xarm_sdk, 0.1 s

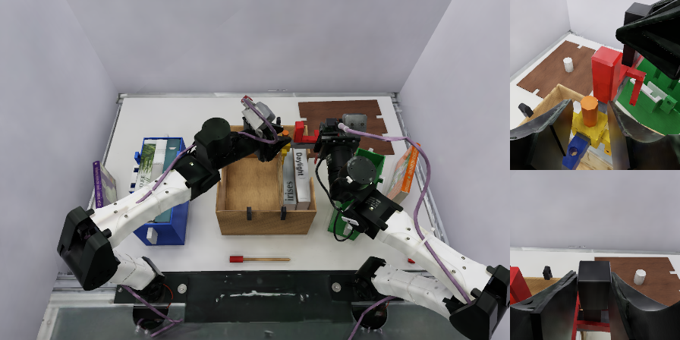R 311 -174 359, 99 1 13, 1 -100 1, 26. L 306 -60 334, 50 -86 0, -86 -50 0, 36. Camera -162 15 944, 51 -1 -86, -1 -100 0
right.set_servo_cartesian([310.9, -173.5, 359.3, 5.9, -82.3, 174.6])
right.set_gripper_position(256)
left.set_servo_cartesian([306.1, -59.5, 334.0, -120.6, -89.8, -119.2])
left.set_gripper_position(359)

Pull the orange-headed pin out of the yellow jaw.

right.set_servo_cartesian([311.0, -173.6, 359.4, 5.9, -82.3, 174.6])
right.set_gripper_position(0)
left.set_servo_cartesian([306.3, -59.6, 333.8, -128.7, -89.8, -111.0])
left.set_gripper_position(297)
